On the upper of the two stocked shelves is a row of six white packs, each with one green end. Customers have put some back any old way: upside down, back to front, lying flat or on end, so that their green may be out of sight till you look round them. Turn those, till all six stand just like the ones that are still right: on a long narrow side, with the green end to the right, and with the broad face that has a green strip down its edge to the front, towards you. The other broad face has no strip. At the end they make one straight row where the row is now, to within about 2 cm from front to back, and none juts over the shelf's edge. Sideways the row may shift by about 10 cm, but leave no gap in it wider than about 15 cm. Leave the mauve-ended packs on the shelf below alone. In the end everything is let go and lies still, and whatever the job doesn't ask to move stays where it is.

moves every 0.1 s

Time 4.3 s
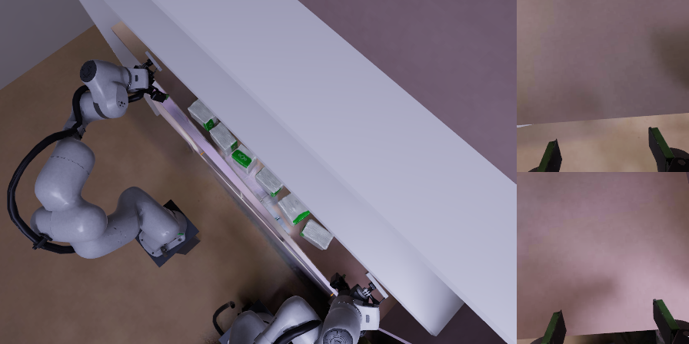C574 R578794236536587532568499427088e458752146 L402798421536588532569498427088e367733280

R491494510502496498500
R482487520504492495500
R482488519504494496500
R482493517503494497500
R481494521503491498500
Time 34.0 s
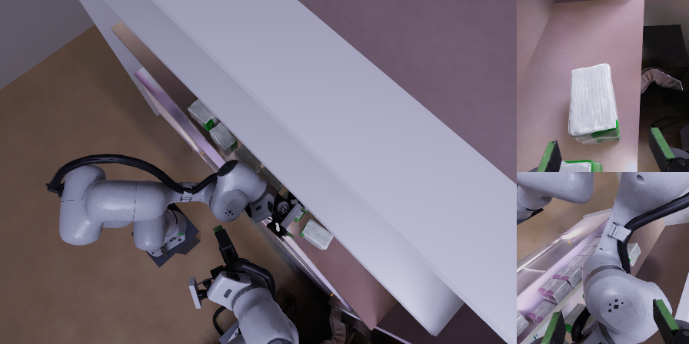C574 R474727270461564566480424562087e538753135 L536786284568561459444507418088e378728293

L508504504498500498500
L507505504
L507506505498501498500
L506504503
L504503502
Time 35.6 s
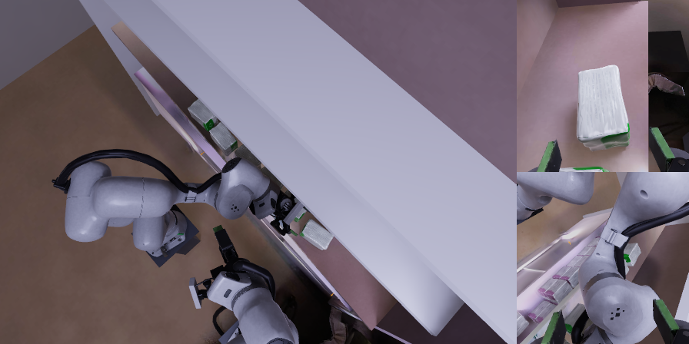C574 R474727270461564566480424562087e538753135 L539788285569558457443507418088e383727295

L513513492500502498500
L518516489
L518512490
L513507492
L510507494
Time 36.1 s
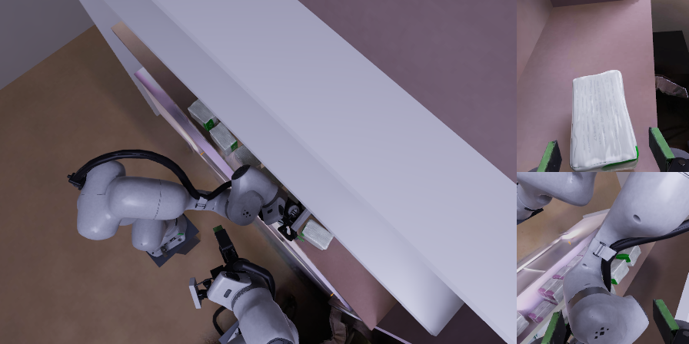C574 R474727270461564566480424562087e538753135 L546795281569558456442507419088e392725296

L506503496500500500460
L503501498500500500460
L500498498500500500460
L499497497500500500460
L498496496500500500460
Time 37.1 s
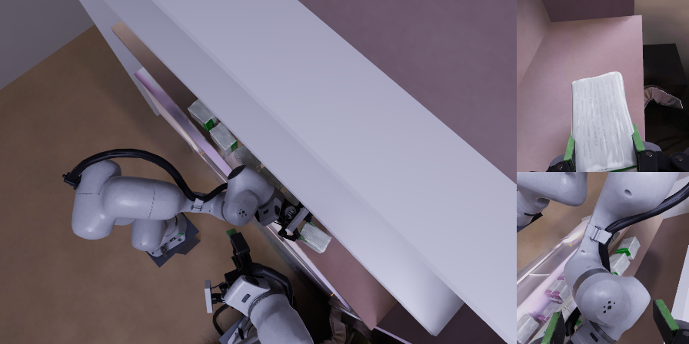C574 R482723267459563566492426566087e538756133 L544790278570552451441504419052e387726297

R523493494495507512500 L481478490486503492490
R522492493497505509500 L482479492489503492490
R518496492496505509500 L480482493490502493490
R516498497494508513500 L482480490487503492490
R525499498494509515500 L474471488483504488490
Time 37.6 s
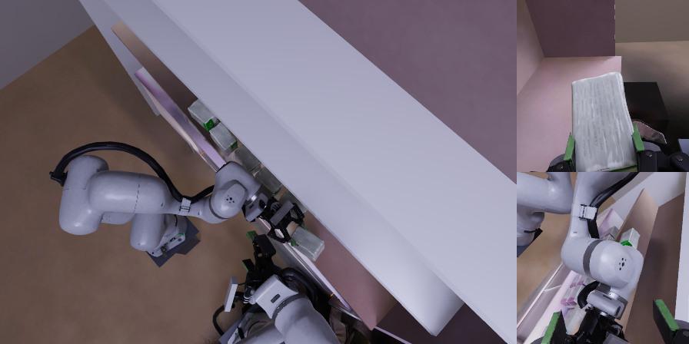C574 R493720265454559566516433572087e537758130 L534780273573529438437495423052e377728300

R524499495495509515500 L470472490484504489490
R511501497497505509500 L482482494490503493490
R509501499497505508500 L484481496491503494490
R511501500495507510500 L481476496489503493490
R514500499496506509500 L478474496489503492490
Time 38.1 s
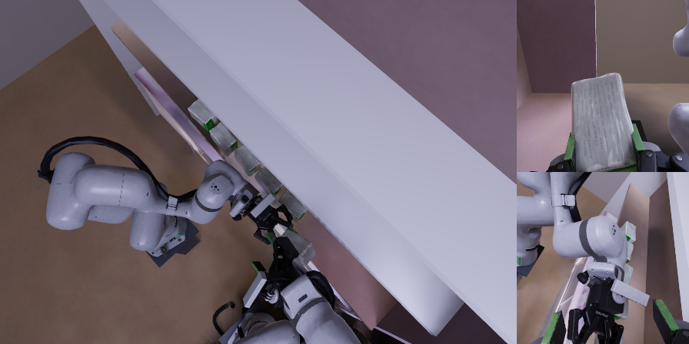C574 R501720264451555567537444574087e536761127 L524769270572505431432488428052e365732303

R511500497497505508500 L478476500491502493490
R509500497497505510500 L480472500491502494490
R512500498496506510500 L477466502490502493490
R507500499498504506500 L483479500494502495490
R505498499498504506500 L486480502494502495490
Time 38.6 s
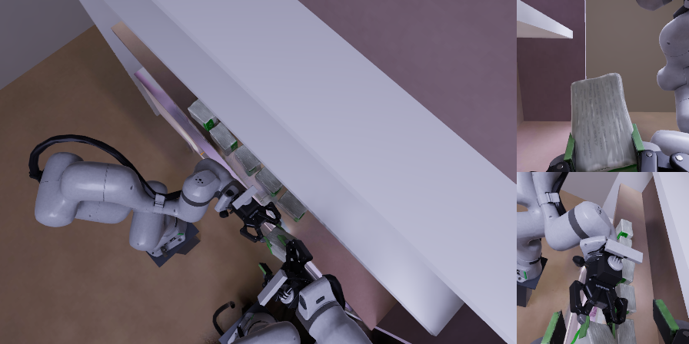C574 R505720263449552569551454573087e534763125 L514757270570489429429485431052e354739306

R506497498497505509500 L485473503493502494490
R510497497496506510500 L479464506491502492490
R506499497497504506500 L484478503494502495490
R505496497497504507500 L488479503493502493490
R506493496496506511500 L488471503490503491490
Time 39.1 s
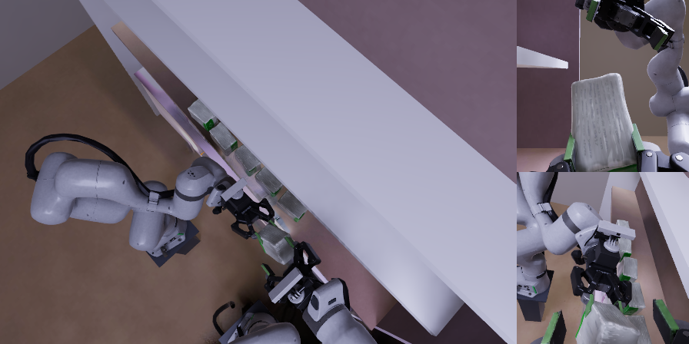C574 R509719262447548570564468570087e531763123 L508745272566472430425485436052e349743308

R507493496497506509500 L487471504490502491490
R506492495496507510500 L488475503490502490490
R504490494494508513500 L490473503488503488490
R504491495496505509500 L493479503491503491490
R503491495496505509500 L496482502492502491490
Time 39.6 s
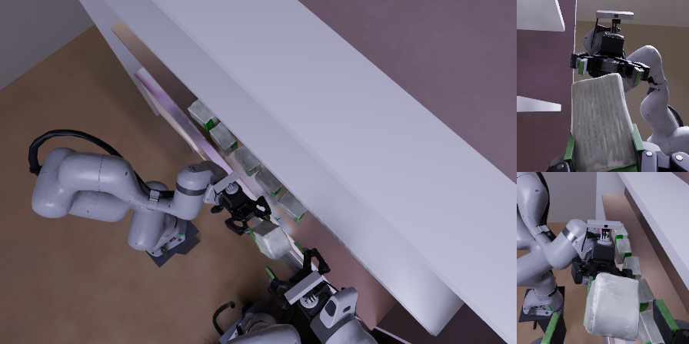C574 R512715260447543573576486564087e527763121 L503733274556450435420487441052e349743313

R502487496495508513500 L494474503489502488490
R502488497496507511500 L495476503489503488490e514494517
R500494499497505506500 L499488501493502493490e512496514
R498497501498503505500 L497488501495501495490
R499496501498502504500 L496488502496501496490
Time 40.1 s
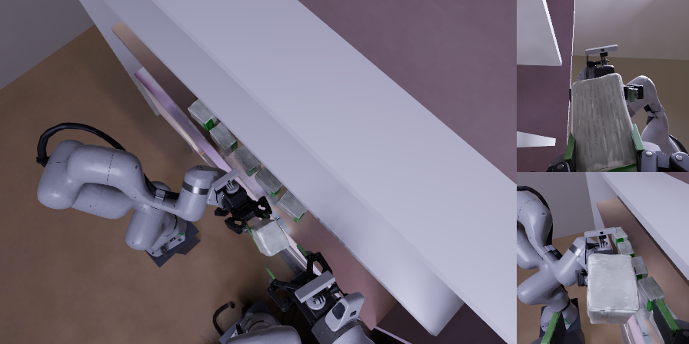C574 R512711259447540575582502557087e523763121 L501725275547434441417491445052e354741318

R499496500498502504500 L497490501496501496490
R499496500498503504500 L497490501496501495490
R499496500499503503500 L498491500496501496490
R500498501 L498494501498501498490
L499495501
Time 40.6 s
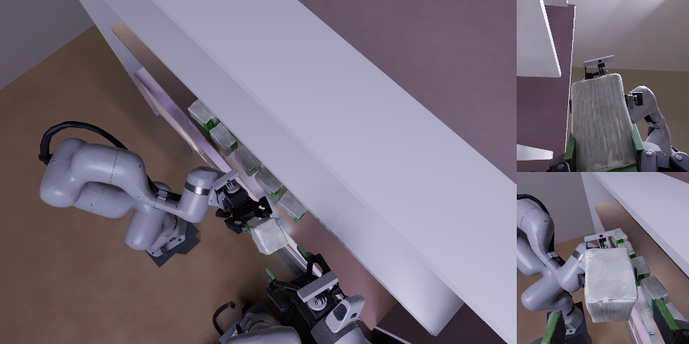C574 R512710259448539576584507554087e521762120 L501723275543429444416492446052e356740319

L498496500
L498497500
L498497500
L498497500
L498497500
hold
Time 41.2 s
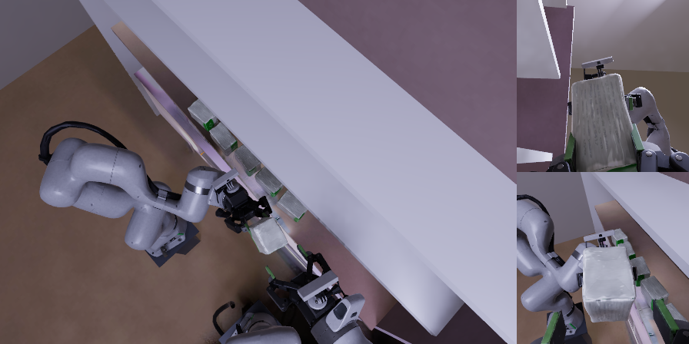C574 R512709259448539576584507554087e521762120 L501722276543429444416492446052e356740319

hold
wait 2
R496505506501500503500
R493509511503499505500
R494510510503500504500
R495506507
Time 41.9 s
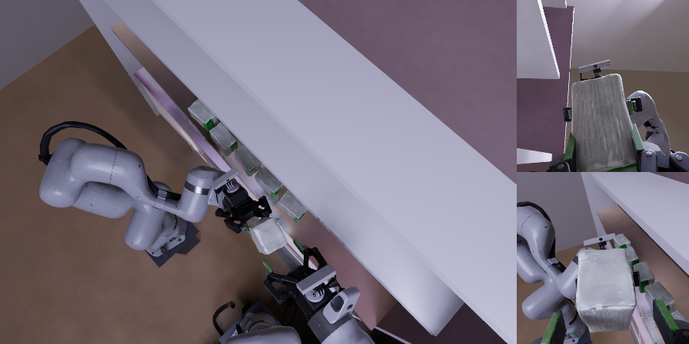C574 R510712263446534577584510554087e521763120 L500722275543429444416492446052e356740319

R494502506
R493504509
R495503507
R496502504
R496501504
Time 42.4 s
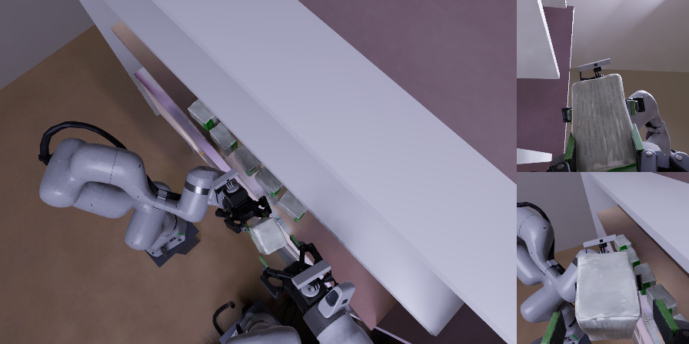C574 R508713265446534577584510554087e521762120 L500722275543429444416492446052e356740319

R495503506
R497502505
R498501502500499501460
R498500501500499501460 Le501501506
R499500501500500500460 Le501501506
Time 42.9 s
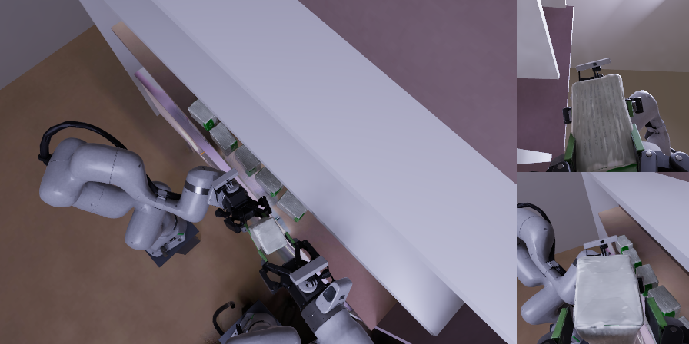C574 R507714267446534577583510554070e522762121 L500722275542429444416492446052e356741319

R499500501500500500460
R500500500500500500460 L500501500500500500537
R500501500500500500460 L500502500500500500537
R499501500500500500460 L500502500500500500537
R499501500500500500460 L500501499500500500529
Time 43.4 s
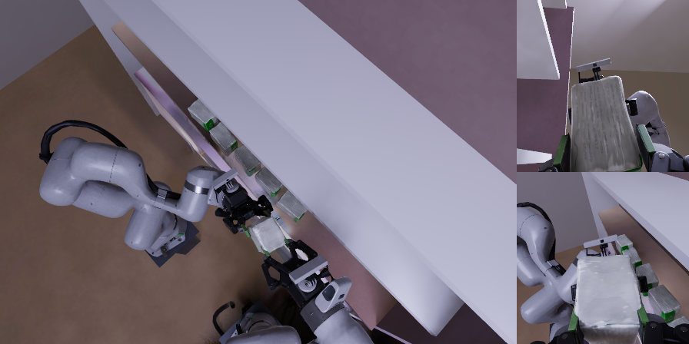C574 R507715267446534577583511554051e522762121 L500722276542429444416492446071e356741320

R500499500500500500460 L500502500500500500521
L500502500500500500512
hold
hold
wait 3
L494511509
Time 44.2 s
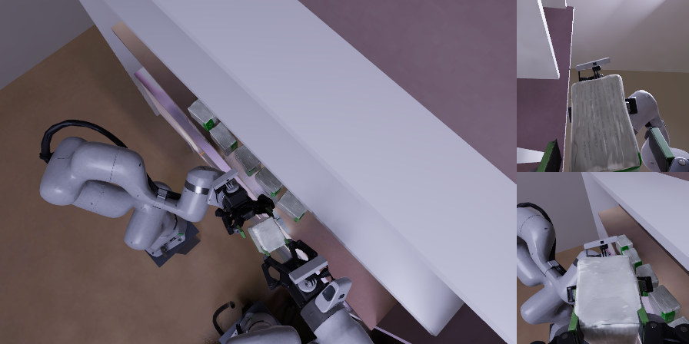C574 R507714267446534577583511554051e522762121 L500723276542429444416492446088e355742320

L488521517
L487519516
L484508518503501503500
L483500523506502506500
L477500533508502508500
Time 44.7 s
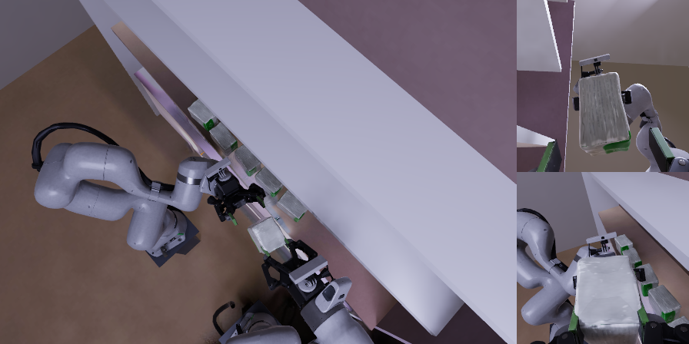C574 R507714267446534577583511554051e522761121 L492729286545434440416491447088e347747318

L485501519505501505500
R503505500498501496490 L488508515505501504500
R506510500495502492490 L486512518506501505500
R508512501493502491490 L478513530508500506500
R506507501495502494490 L482507520505500504500
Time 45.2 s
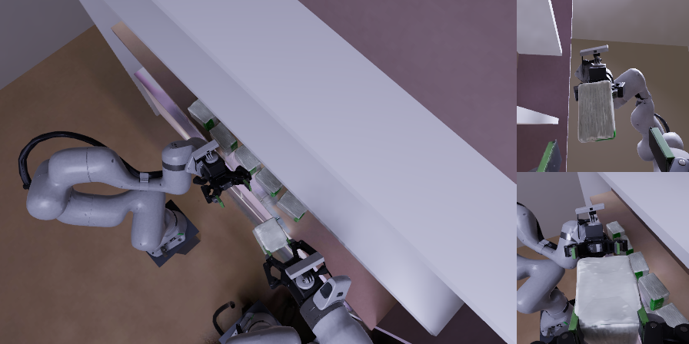C574 R509718267451544575585506552051e520759122 L484733298550445433416489447088e336754309

R504509504495502494490 L486511515505501504500
R503514505494502492490 L486516517506501504500
R504518508492502490490 L480518528507500505500
R504510506495502493490 L483512518504500503500
R503510502495501493490 L486513515505500503500
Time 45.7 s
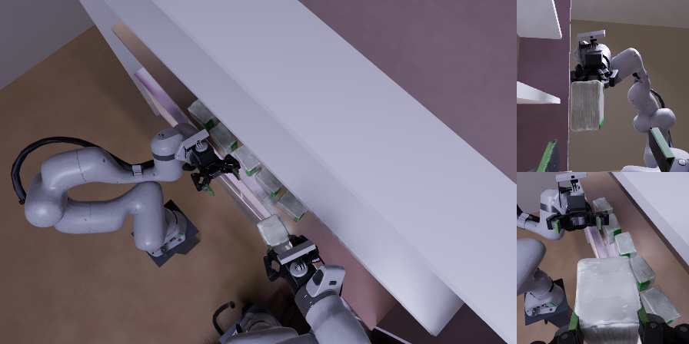C574 R510724270459557571587500550051e517754125 L476740306553454429417489446088e333757303

R503514500494501492490 L486517518506500504500
R503519502492502490490 L480520527507500505500
R502511504495502493490 L485513518505500503500
R501511500495502493490 L489513517505500503500
R502514497494501492490 L489517522506500504500
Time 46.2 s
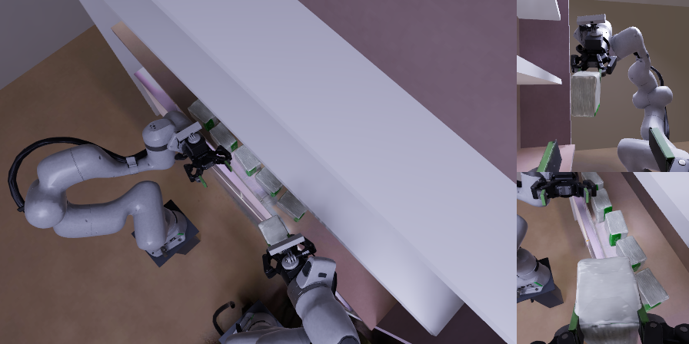C574 R512732270470570565587492548051e513751128 L469749316556465424418489444088e333757300

R502520497492502491490 L483520529508500505500
R501512500495502494490 L488512519506500504500
R502512498495501493490 L492512518506500504500
R502515495493501492490 L491516524507499504500
R501520494491502490490 L487520532509499504500
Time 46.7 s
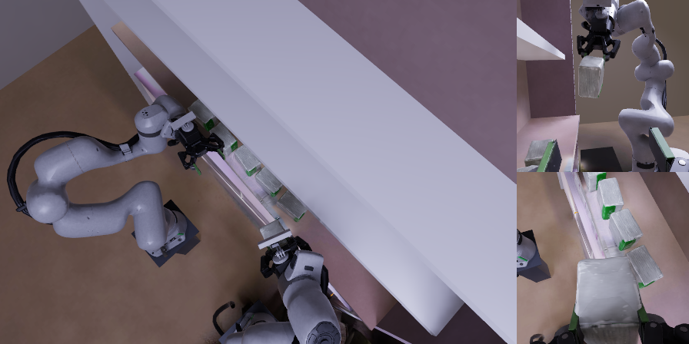C574 R512740268482581556587485548051e510749129 L462757328559479422419490442088e336754302

R501512498495501494490 L491512521506500503500e503498510
R501512496495501494490 L495512520506501504500e504497513
R502516493494501492490 L495514526508500504500
R500520492491502490490 L492517534510499505500
R500513496495502493490 L494510522506500504500
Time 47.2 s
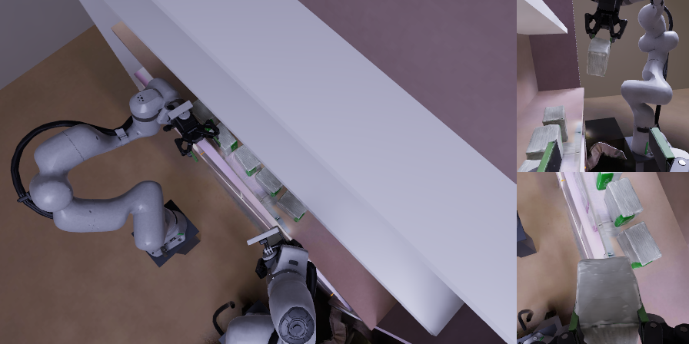C574 R512748266495588547585479548051e506748130 L459765341560494420420492441088e339752308

R502513496494501494490 L496511521506500504500
R503516494493500492490 L497514527509499504500
R501520493491501490490 L495516536511499505500
R501513496495501493490 L497508523507500504500
R502513495495501494490 L499509523507500503500
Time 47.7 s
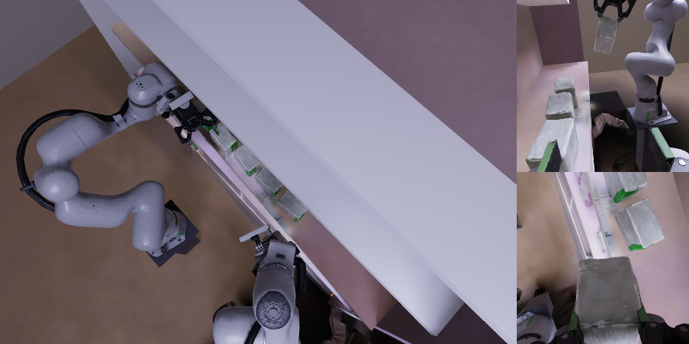C574 R513755263507593537583473550051e503746131 L457772353560510421421495439088e344748315

R504516494493501493490 L499513528509499504500
R503521493491501490490 L498516536510499506500
R502514497495501493490 L500508523507500504500
R505513498495501493490 L500509523507500503500
R508516498493501492490 L499513528509499504500
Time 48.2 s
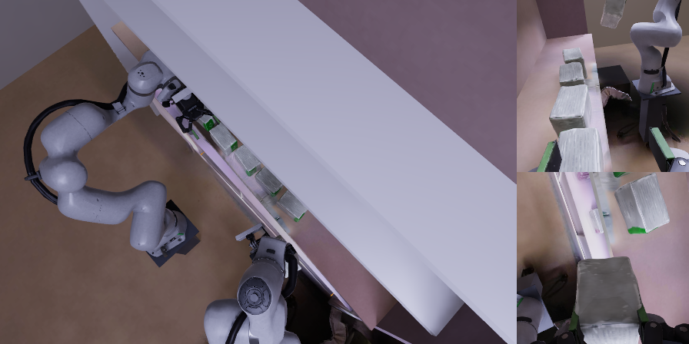C574 R515762261521594526579468552051e500745133 L456779367560526424422498438088e349746321

R508522498491501490490 L499516536511499505500
R504514500494501494490 L501508523507500504500
R511516502493501492490 L502510520506500503500
R517524504489501488490 L502515522508499504500
R514522506491502491490 L503511519507499503500
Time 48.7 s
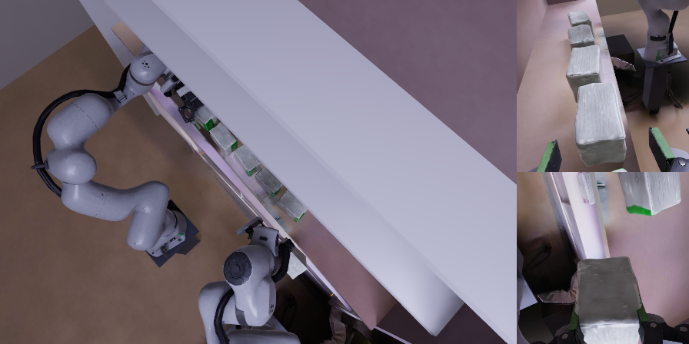C574 R520773262537592511574464556051e498741139 L456786379558541430422501437088e354744326

R514517511493501493490 L503501507e501501504
R521513512493500493490 L499498501
R524522515490501490490 L498499501
R524522521492501492490
R524515519493501493490 L501498500
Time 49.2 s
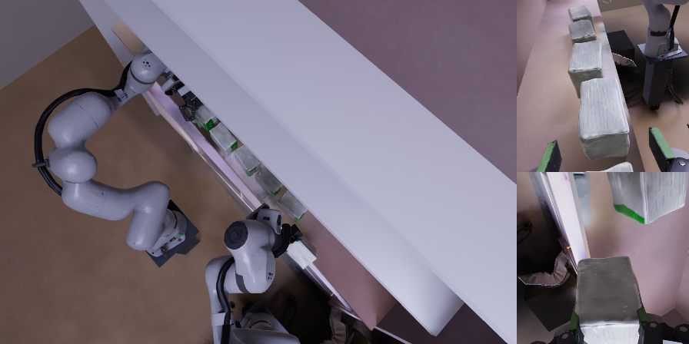C574 R528781269548588500570461560051e496734150 L456787380558542430422502437088e355745328

R526514518493501493490
R518511514494500495490
R517513514495500495490
R520513513495500495490
R523517516494501494490
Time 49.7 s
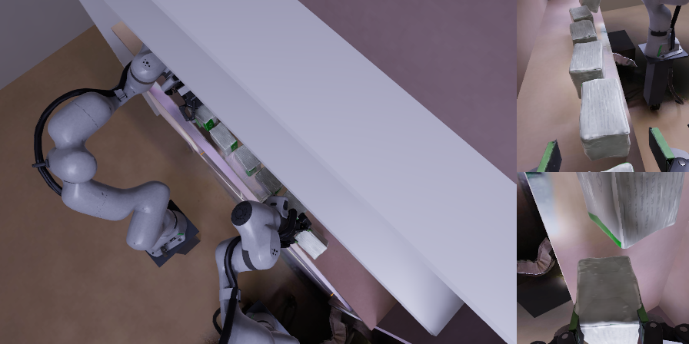C574 R540789278557581490566461564051e496729164 L456786380558542430422502437088e355745327

R518517516495501496490e497493528
R514512510496500496490
R510512505497500497490
R508513503
R504507501
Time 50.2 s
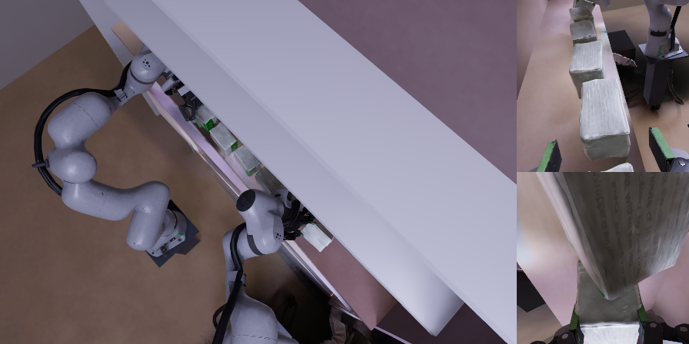C574 R545795283561578486565460565051e496726173 L456786380558542430422502437088e355745327

R502502499
R505503501499500500537
R507504504499500500537
R510504508499500500537
R509504508499500501529
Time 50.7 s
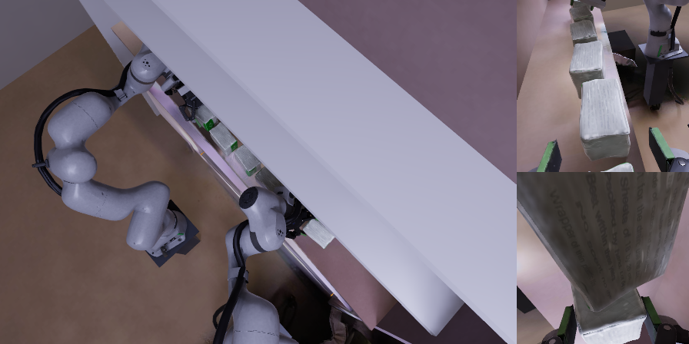C574 R547796285562578486564460565072e496726176 L456786380558542430422502437088e355745327

R509503507499500500520
R509504506500500500511
R500497506
R491491504
R488489502
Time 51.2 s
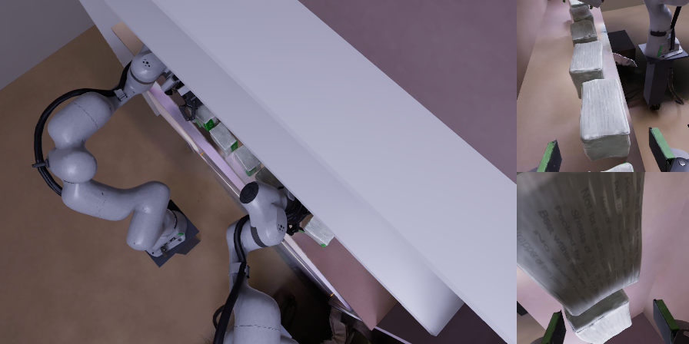C574 R546793289562577488564459565088e497726179 L456786380558542430423502437088e355745327

R490494500
R495497501
R494496501
R494497500
R495498499
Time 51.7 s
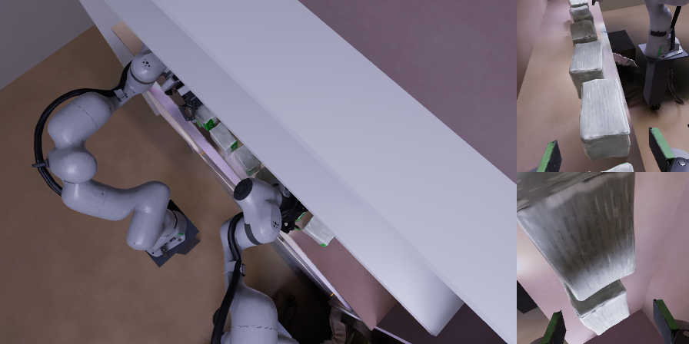C574 R543790290562577487564460565088e497726180 L456786380558542430423502437088e355745327

R496498499
R495497500
R496499500
R498501499
R500503498
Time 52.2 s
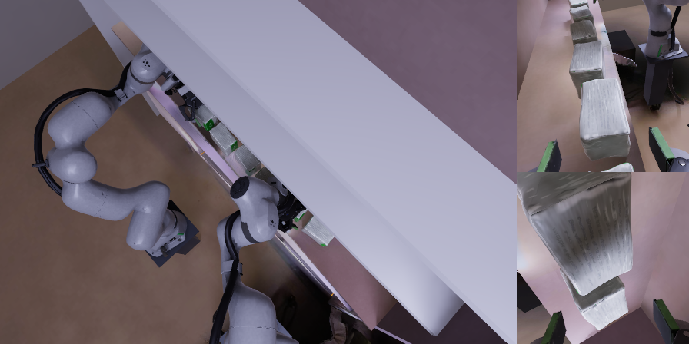C574 R541788291562578487564460565088e497726180 L456786380558542430423502437088e355745327

R501503498
R501503498
R501503498
R501502498
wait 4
L506505491
L512510483500501500500
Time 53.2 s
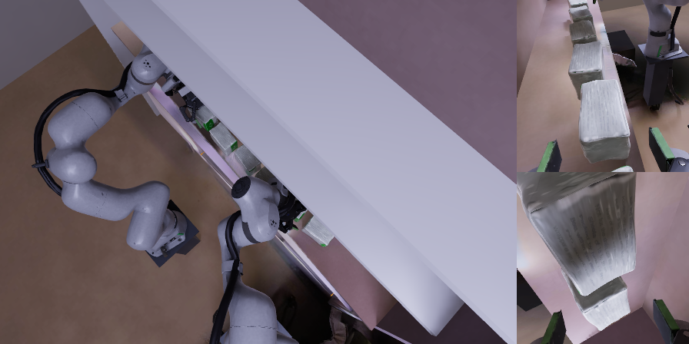C574 R541788290561578486564460565088e497726180 L458787378557542430422502437088e355744327

L517515478
L515515481
R486504501504501503500 L511512486
R472508501507501506500 L508510489
R463506501510500507500 L505505494500500500460
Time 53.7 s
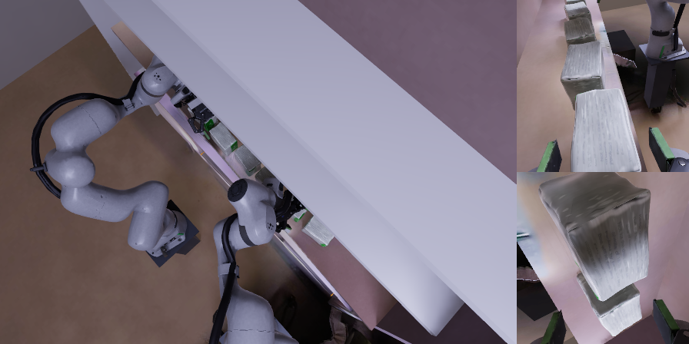C574 R534790291557582491567460562088e496726177 L464793370557542430422502438087e354743324

R464504501511500507500 L503503497500500500460
R471502503510500506500 L501501500500500500460
R471498505509501506500 L500500500500500500460
R468494508510501507500 L500500499500500500460
R470492507509500507500 L499500499500500500460
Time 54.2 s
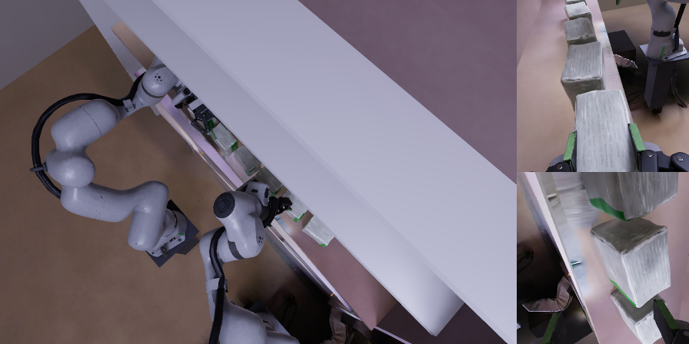C574 R517789293546588506573458554088e495727169 L464793370557542430422502437052e354743324

R472490505509500506500 L499500499500500500460
R471490508510501507500 L499499499500500500460
R471489508510500506500 L499499499500500500460
R472489507510500506500 L496495498499499499460
R470488508510501507500 L493490497
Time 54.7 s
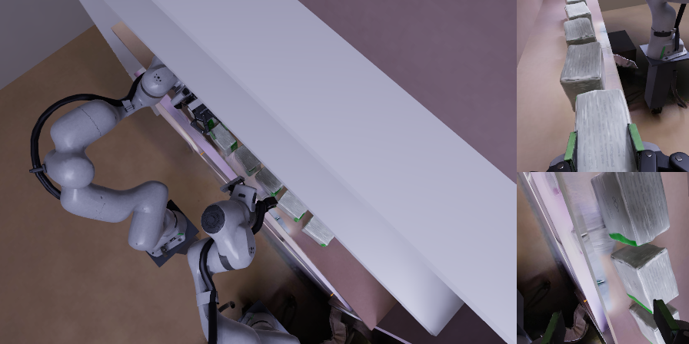C574 R503783297536591522578458546088e495729163 L463792370558542430423502437051e353743322

R471488508509501507500 L492488496498498498490
R472487508509500506500 L485485492495496496490
R471486510510500507500 L477484489493493494490
R475489507508500506500 L476486489494494495490
R489495503509518509500 L475486488494493495490
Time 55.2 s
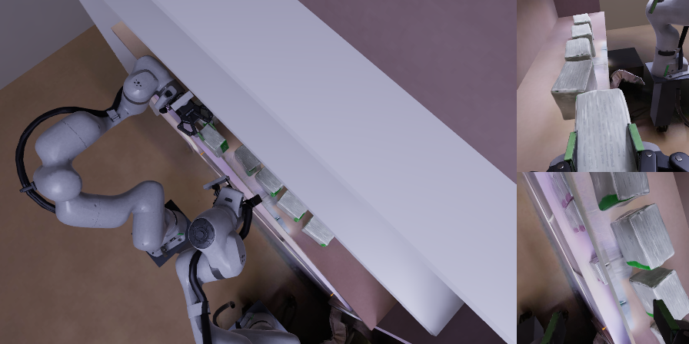C574 R489776300526590536586462535088e494730159 L454786366567532433429501430051e344747312

R499500502511535514500 L479484486492493494490
R500501501508529511500 L480486488493493494490
R498501500508527511500 L480483485493494495490
R499500500510534514500 L486476483492495495490
R500500500509529511500 L488476485493495495490
